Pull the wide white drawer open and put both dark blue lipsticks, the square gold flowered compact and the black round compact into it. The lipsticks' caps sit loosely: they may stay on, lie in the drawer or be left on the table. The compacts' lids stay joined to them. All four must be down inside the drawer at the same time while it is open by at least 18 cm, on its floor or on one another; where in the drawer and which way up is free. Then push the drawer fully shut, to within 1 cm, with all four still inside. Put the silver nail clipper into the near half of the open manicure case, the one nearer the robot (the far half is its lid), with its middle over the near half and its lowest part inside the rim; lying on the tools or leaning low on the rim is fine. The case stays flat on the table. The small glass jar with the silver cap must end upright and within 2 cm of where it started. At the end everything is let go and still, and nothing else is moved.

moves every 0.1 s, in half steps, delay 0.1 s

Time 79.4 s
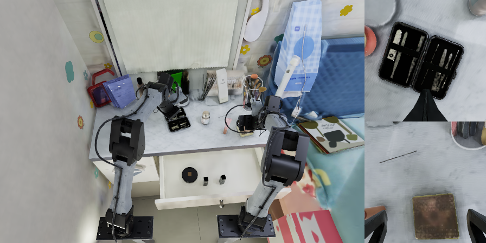C556 R572715393483584551599512512089 L488712402525595520564499423000

R500498502502500506500 L538568493496530498500
L532556494496522498500
L525556488494516498500
L523560486492512499500
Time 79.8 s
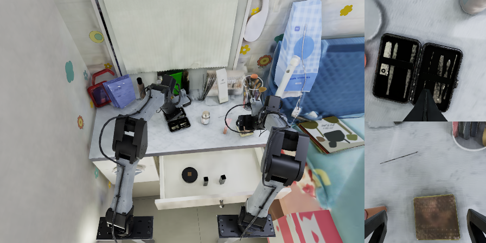C556 R572714393482584552598513512089 L491716403527594519555501417000

L521566482490510499500
L518572477488510501500
L518574475486510501500
L518572475486510501500
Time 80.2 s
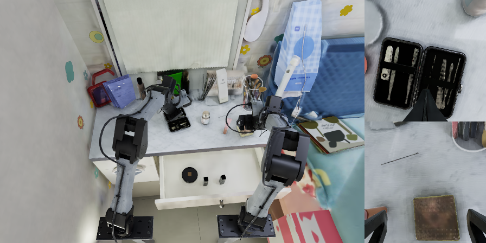C556 R572714393481583553598514513089 L491718404528594520554502416000

L518566477488508501500
L518560477488508501500
L518554477488508501500
L518552477488508501500
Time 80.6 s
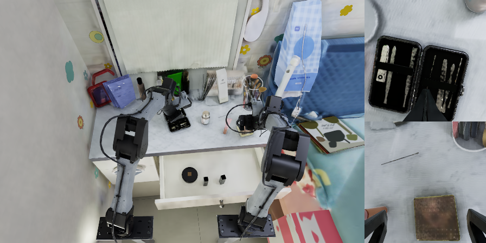C556 R572714393481583552598515513089 L491720404528594520554502416000

L516552477488508501500
L516552477488508501500
L516552477488508501500
L516552477488508501500
L516552477488508501500
L515546481490508501500
L511528487494506498500
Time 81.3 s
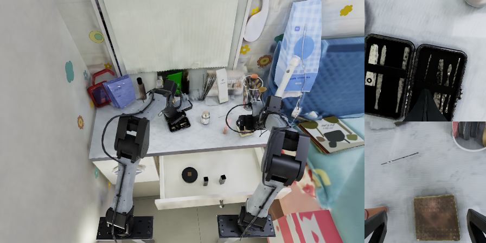C556 R572714393481583552598515513089 L492723403528594517553500415000

L506506498
hold
hold
hold
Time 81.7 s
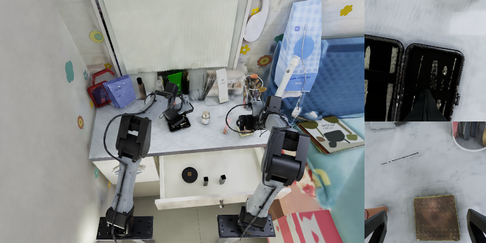C556 R572714393481583552598515513089 L493727401529595514551497414000

R508514497500494500500 L503474508504500498500
R512530493500488500500 L503450512508500497500
R512538493500486500500 L503426514510500497500
R504536494500484500500 L503402518512500497500
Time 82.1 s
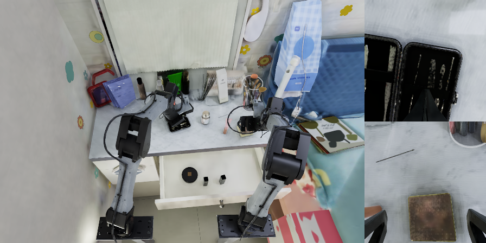C556 R574718392480583551598515513089 L493727400529595512551496414000

R496528498502486500500 L489402513510488499500
R494524500504488500500 L472408506508478499500
R494526498504492500500 L456420501508464501514
R494528498502494500500 L446422502510452501505
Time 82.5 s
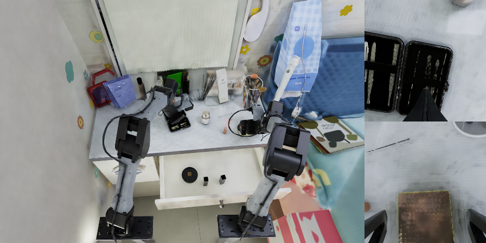C556 R575723392478583551597516517089 L493720399528595511553494416002

R494526496 L434438497508444503500
R496524498 L425452496504438504500
R496520496 L423464490502436504508
R493518492 L423468488502436504508
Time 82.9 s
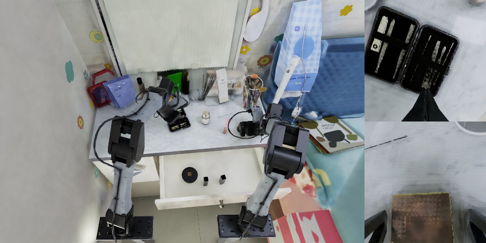C556 R575726393478582553597515518089 L486716397523596517571495430002

R493518488494496500461 L423466486504436504508
R493518488494496500461 L421464488506436504500
R495516490496496500482 L421462486506436504506
R495514490496496500486 L419462484506436506500
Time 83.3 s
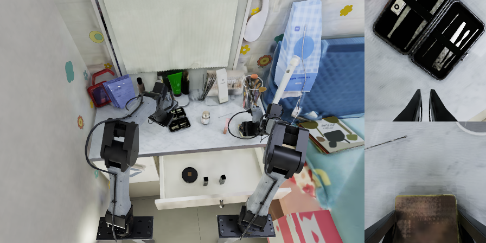C556 R575726393477582553597515518065 L478717394518597519586494449011

R495516490496496500486 L417464484506436506507
R495514490496496500486 L417466484508436505505
R496494496498496498490 L415466485508436505507
R498472502502496498490 L414466483510436505505
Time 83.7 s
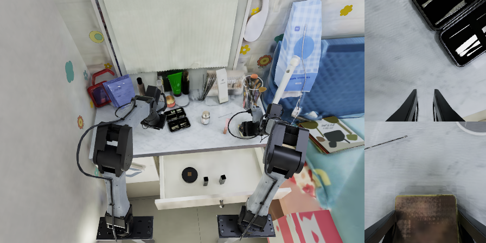C556 R575726393477582553597515518065 L467717389510597521597495477020

R500450504504496498490 L414464483511436507506
R501428510508498495490 L414464481511436507500
R503410512510498495490 L414464483513436507500
R506390522515498493490 L416466482513434507500
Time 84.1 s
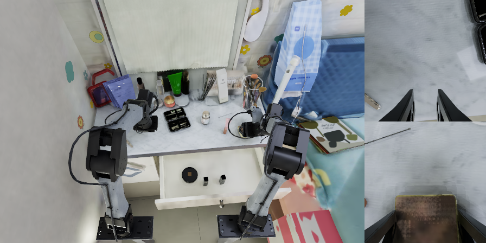C556 R574726390476584549597517518065 L457717385503598522600497501027

R508378527519498492490 L416466482513434507500
R508376525517498493490 L418466480513436507500
R506402524515498493490 L420466480513436509500
R506426524517498493490 L420464482513436509500
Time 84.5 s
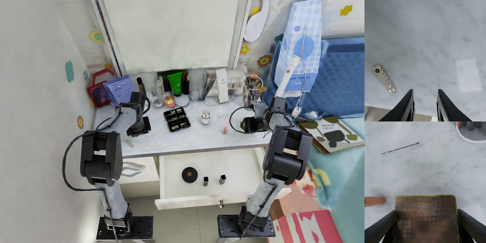C556 R574715390476584549597517518065 L446716381494597522595498532027

R506446520513498493490 L422468480513436509500
R503452516514498495490 L422472476513436509500
R503450516513498493490 L430490477511442511500
R503452516513498493490 L438500483511452511500
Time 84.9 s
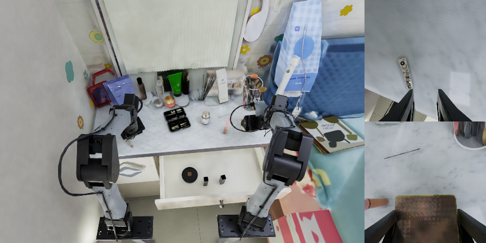C556 R574713391476583550597517518065 L437716377486597521582499557027

R503452516513498493490 L449502488511460509500
R503452516514498495490 L457502491509472509500
R503452516514498495490 L466502497509480509500
R503452516513498493490 L472502498507486510500
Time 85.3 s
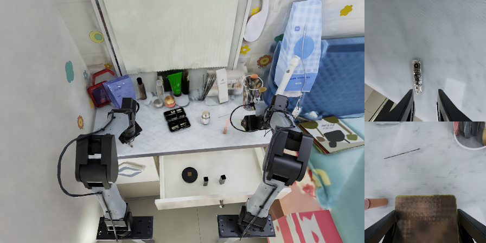C556 R574713391476583550597517518065 L433719376482596521573499568027

R503452516512498493490 L474504496505488508500
R503452516514498495490 L474506496503490508500
R503450516513498493490 L473508494503490508500
R503452516513498493490 L473512494501490508500
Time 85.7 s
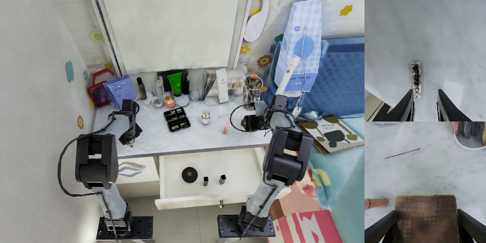C556 R574713391476583550597517518065 L433721376482596523572497569027

R503452516514498495490 L475510494501490508500
R503452516514498495490 L475504494501490508500
R503452516513498493490 L473500494501490508500
R503452516513498493490 L474498496501490508500
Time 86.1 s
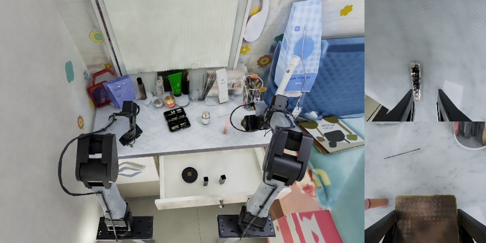C556 R574713391476583550597517518065 L433723376482596523572497569027

R503452516514498495490 L474498496501490508500
R503452516512498495490 L474498496501490508500
R503452516513498493490 L474498496501490508500
R503452516513498493490 L474498496501490508500
R503452516513498493490 L474498496501490508500
R503452516512498495490 L480498496501492508500
R503452516512498495490 L488498497500496506500
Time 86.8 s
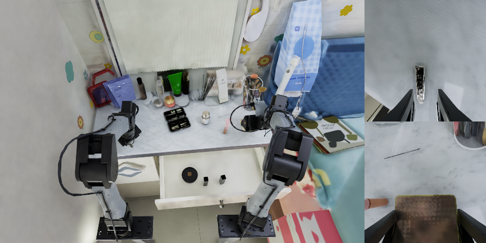C556 R574713391476583550597517518065 L431723376479595523570498571027

R503450516513498493490 L494498498
R503450518513498493490 L496498500
R503452516513498493490
R503452516513498493490
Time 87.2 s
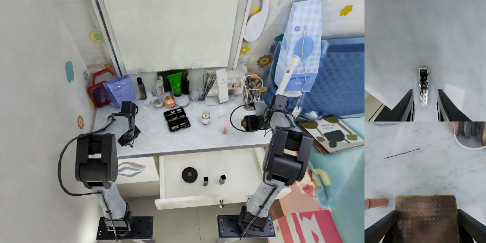C556 R574713391476584550597517518065 L430723375477595522569500572027

R503450516514498495490
R503452516514498495490
R503452516513498493490
R503452516513498493490
R503452516514498495490
R503452516514498495490
R503452516513498493490
R503452516513498493490
R503452516514498495490
R503452516514498495490
R503452516513498493490
R503430508512498495490 L504512498500504498500
R502408500510496495490 L508528497500510498500
R501416484508496495490 L508536493498510496500
R500434474512494493490 L508536493496510496500
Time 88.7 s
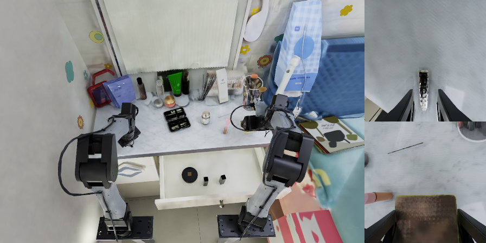C556 R573711388475585546597519517065 L430725376477594524570499571027

R497464456508492495490 L508538495496506496500
R493492440502492496490 L508538495496506496500
R491506435500492496490 L508538495494504496500
R491506437504492496490 L508536495494504496500
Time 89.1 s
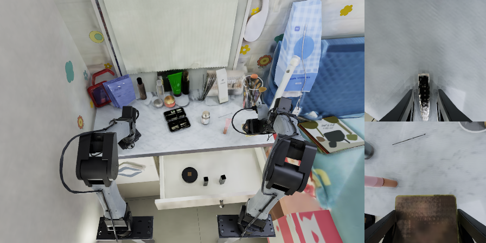C556 R574710380476586545597518517065 L429729375477594525571499570027

R494504442506492494490 L508526495496504496500
R496506446508492493490 L509526491494504496500
R492508448508492493490 L509526487492504495500
R492512446506492494490 L509526487492504495500
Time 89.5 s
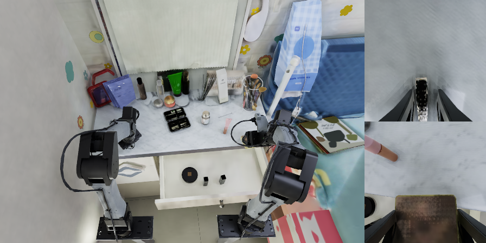C556 R573715370475587542597519518065 L429730377477594527571498570027

R490514449506492496490 L509526487492504495500
R490518453506492496490 L509526487492504495500
R489528461506492498490 L509526487492504495473
R487534467506492500490 L509526487492504495473
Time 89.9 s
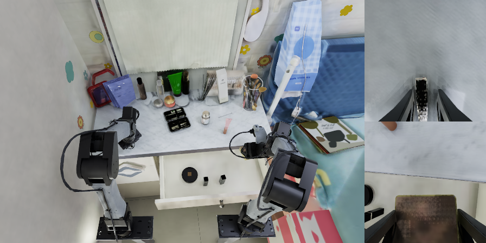C556 R571722359475589539597519518065 L429730377476593527571498570019

R488540475508494499490 L513526487492504495490
R488548481510494499490 L513524487492504495490
R487556487510494501490 L511524487492504495490
R485564487508494503490 L511524487492504495490
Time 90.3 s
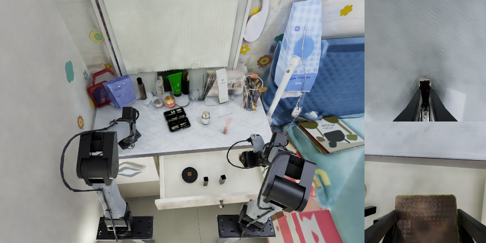C556 R570731355477587543597516519065 L429730377476593527571498570011

R483564489508494503490 L511504491494504494490
R483562491508494503490 L512484497498504494490
R483562491508494503490 L512464501500504494490
R483560491508494501490 L513446509504504494490
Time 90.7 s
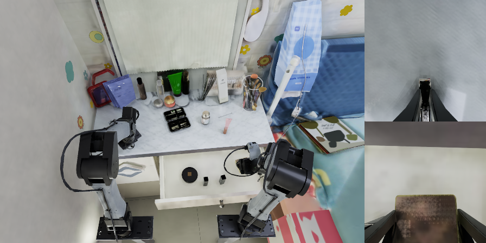C556 R569743353477585547597515520065 L429730376476594525571499570011

R483540491504494504490 L512444519510504495490
R485534493502494504490 L508432527514502497490
R490528503506494502490 L506424528514502497490
R492530503506494502490 L506420528516502497490
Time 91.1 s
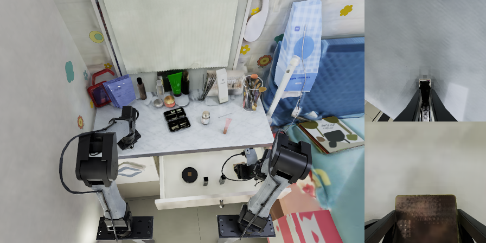C556 R567752352476584549597515521065 L430728373478595521572501570011

R490522499502494502490 L506430530516502497490
R492516501 L506434526514502499490
R494512506504496500490 L506438524514502499490
R494512506504496500490 L504438524514502499490
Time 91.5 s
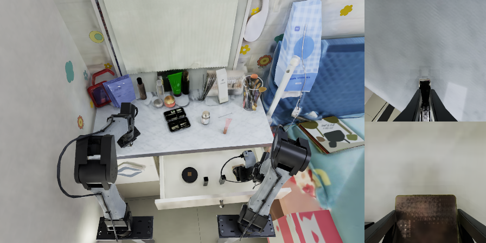C556 R567757351476584549596515521065 L430723374478595522572501570011

R494512504504494502490 L504436526514502499490
R494512504 L504436526514502499490
R494510506504494502490 L506438524514502499490
R499506510504496500490 L506442522514502499490
